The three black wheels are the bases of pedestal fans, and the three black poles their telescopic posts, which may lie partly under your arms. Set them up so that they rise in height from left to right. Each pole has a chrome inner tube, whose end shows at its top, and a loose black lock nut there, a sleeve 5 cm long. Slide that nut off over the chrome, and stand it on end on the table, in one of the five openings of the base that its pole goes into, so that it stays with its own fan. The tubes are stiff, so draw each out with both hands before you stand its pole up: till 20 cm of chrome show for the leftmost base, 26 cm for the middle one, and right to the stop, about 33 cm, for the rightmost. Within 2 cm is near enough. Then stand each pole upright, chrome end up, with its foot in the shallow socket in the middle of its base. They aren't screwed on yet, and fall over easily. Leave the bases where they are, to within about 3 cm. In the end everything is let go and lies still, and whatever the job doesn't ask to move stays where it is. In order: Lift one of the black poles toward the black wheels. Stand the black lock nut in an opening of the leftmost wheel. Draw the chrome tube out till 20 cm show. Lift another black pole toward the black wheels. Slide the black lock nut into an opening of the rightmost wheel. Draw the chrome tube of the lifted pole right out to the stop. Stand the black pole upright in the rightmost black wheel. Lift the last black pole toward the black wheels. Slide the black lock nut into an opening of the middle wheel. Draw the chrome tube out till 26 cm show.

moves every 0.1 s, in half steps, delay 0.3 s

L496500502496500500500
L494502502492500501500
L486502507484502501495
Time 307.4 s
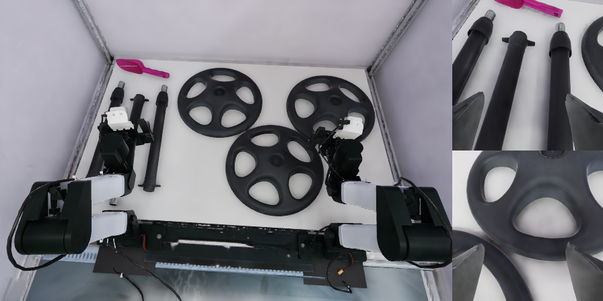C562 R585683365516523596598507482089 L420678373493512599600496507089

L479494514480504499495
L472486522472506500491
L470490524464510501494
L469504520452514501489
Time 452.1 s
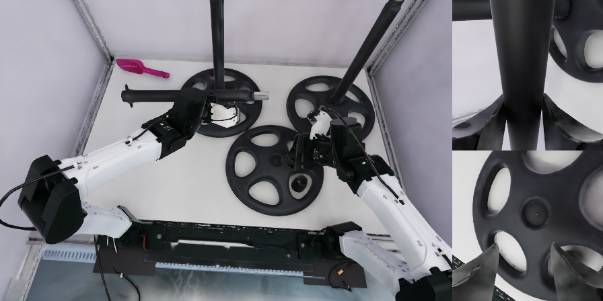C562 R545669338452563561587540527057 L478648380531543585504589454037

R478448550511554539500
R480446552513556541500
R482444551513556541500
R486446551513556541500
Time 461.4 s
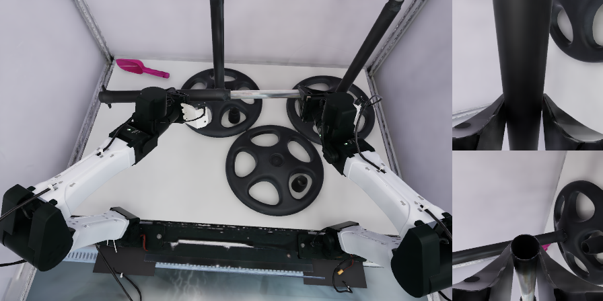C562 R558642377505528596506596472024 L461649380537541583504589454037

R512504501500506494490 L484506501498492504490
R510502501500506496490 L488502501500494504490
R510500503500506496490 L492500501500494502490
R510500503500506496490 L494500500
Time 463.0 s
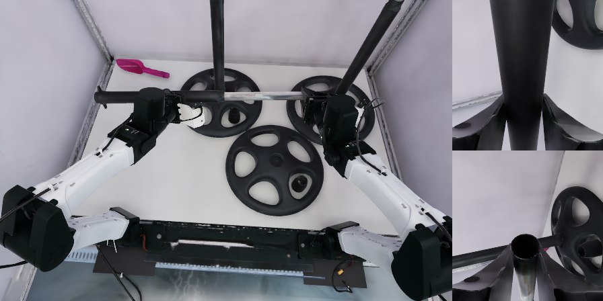C562 R560643376508528596507596471024 L456650381531543585504588453037

R500502500498500500533 L504498500
R500502500498500500533 L504498500
R498502500498500502530 L504498500
R460498497499482512500 L522498498500510494490
R442496498501474518500 L538494497499516490490
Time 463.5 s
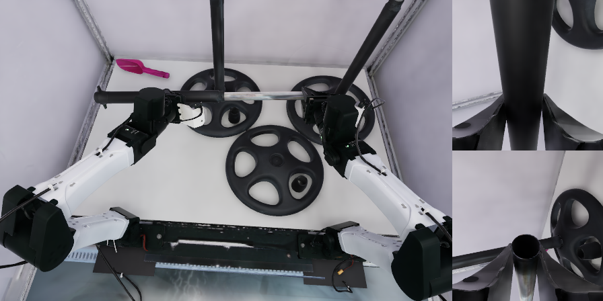C562 R565643377518528594511595470053 L454650381526544586503589454037

R442496498501474518500 L540494497501518488490
R444496498501474518500 L538494497501516490490
R453494487501476516520 L534494498501516490490
R468490478501480512520 L528494500501512492490
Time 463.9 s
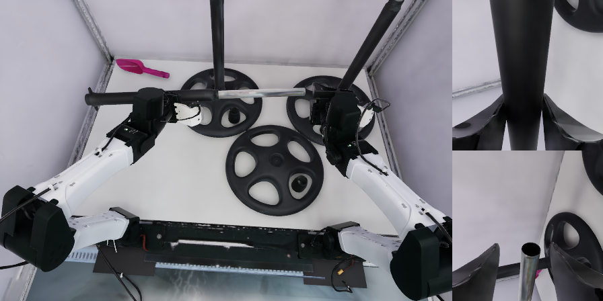C562 R567644377521528594511595470056 L452651381523544587503589454037

R486484451501486508515 L518492501501508492490
R499474428500488504500 L508492503502504494490
R506466411500488504500 L510494501502500494490
R505468409500486502500 L514494501499498492490
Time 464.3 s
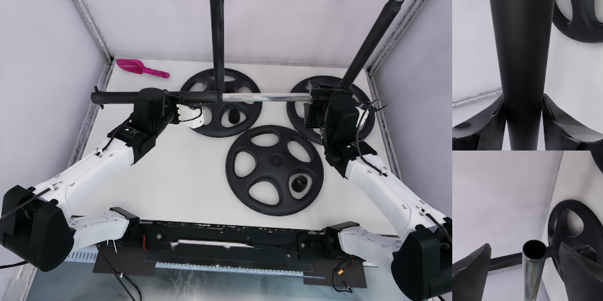C562 R564643375515529595508595470075 L455651381529545585502588453037

R501488434496486500500 L512494501499498492490
R496502442492486499500 L524494498495498488490
R496506448490486495500 L536494495491496483490
R496500446490484495500 L561488490486498473490
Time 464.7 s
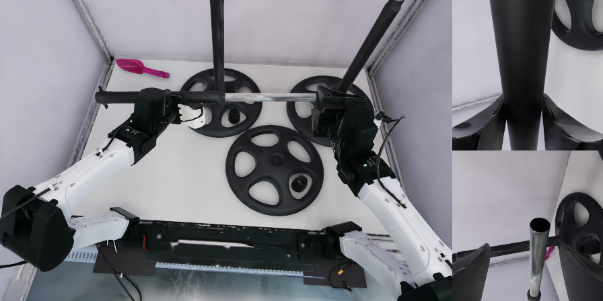C562 R566634362512523596506597476075 L458651380533544584504588453037

R498486442496482494500 L577482486481498465490
R495490460496484494500 L554482492484494473490
R493486464496484494500 L549480488482494471490
R491482465498484494500 L551482482480494469490
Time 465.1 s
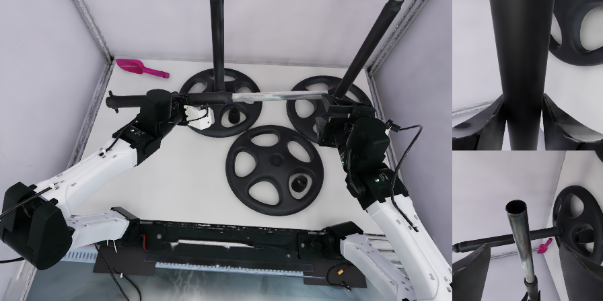C562 R567634354510525596507596474075 L467650378540543581512585449037

R492476467500484494500 L549486482480494473490
R493468462502484496500 L559478478480498471490
R493458458506484496500 L560472476478498470490
R493462462504484496500 L551472480480498471490
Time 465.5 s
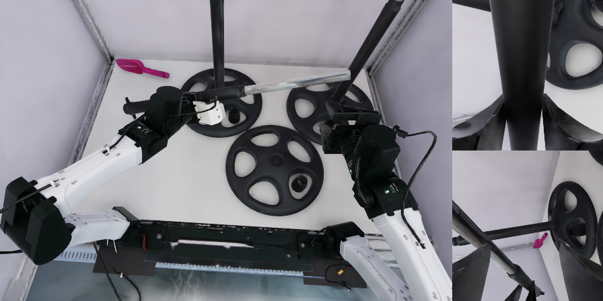C562 R568634349508528596509595471075 L476647375548541578525578443037

R491464461504484496500 L556466476480500469490
R493464460504484494500 L560464472480502467490
R491470465502484494500 L554468474480502471490
R491466461504484494500 L560462470480504469490
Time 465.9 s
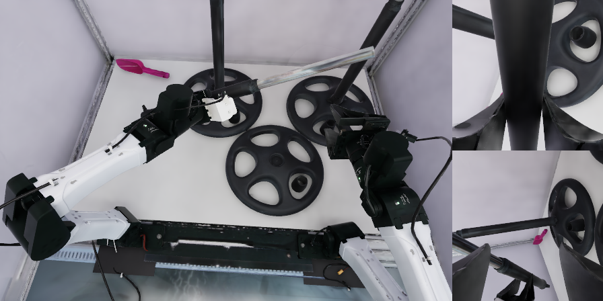C562 R569630344507526596510596474075 L485643371556538574535569437037

R491464457504482496500 L562458469480504467490
R489466459504482496500 L554462472482504471490
R491464457504482496500 L560458470482506469490
R487464455504480494500 L562454469484508467490
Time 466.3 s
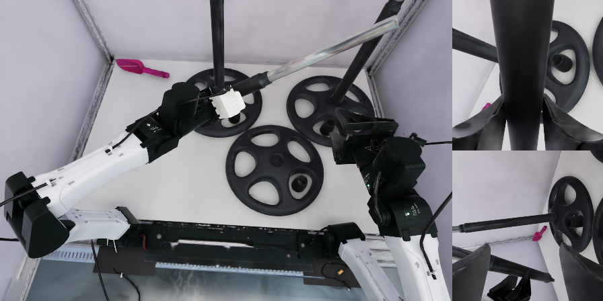C562 R570627339505526596512596474075 L494638366564534569543558431037

R485468459504482494500 L556456476486506471490
R485464455506480494500 L564448473488508467490
R482464451506480494500 L570442473489508461490
R485466457506482496500 L563442479491506463490
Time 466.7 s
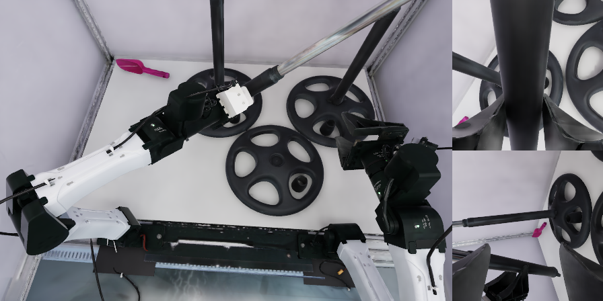C562 R572624334504525597513596474075 L503634360572530563547545424037

R479462453506478496500 L570436477493508458490
R474464450506474494500 L574430477495508454490
R475466456504476494500 L563434483497506460490
R466464452506474494500 L571434481497510456490
